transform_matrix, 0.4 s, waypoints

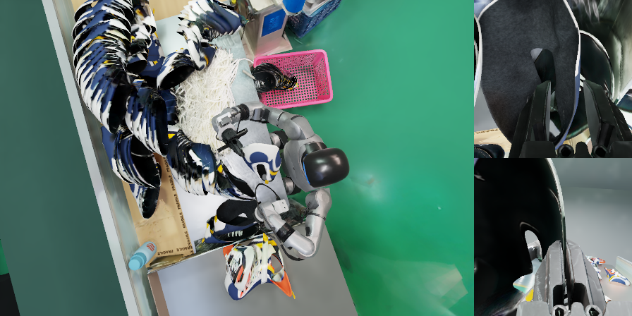R 237 -102 380, -25 79 56, 97 21 14, 3. L 243 159 129, 23 26 -94, -14 96 23, 27. Camera 263 -59 1322, -1 -4 -100, -96 28 0
right matrix: 0.011 0.967 -0.254 0.237 -0.572 0.214 0.792 -0.102 0.820 0.136 0.556 0.380; gripper: 0.003
left matrix: -0.963 -0.138 0.230 0.243 -0.075 0.963 0.260 0.159 -0.258 0.233 -0.938 0.129; gripper: 0.027

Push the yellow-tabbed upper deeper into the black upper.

right matrix: 0.011 0.967 -0.253 0.237 -0.572 0.214 0.792 -0.102 0.820 0.136 0.556 0.380; gripper: 0.000
left matrix: -0.967 -0.118 0.227 0.249 -0.047 0.954 0.295 0.170 -0.251 0.274 -0.928 0.128; gripper: 0.026
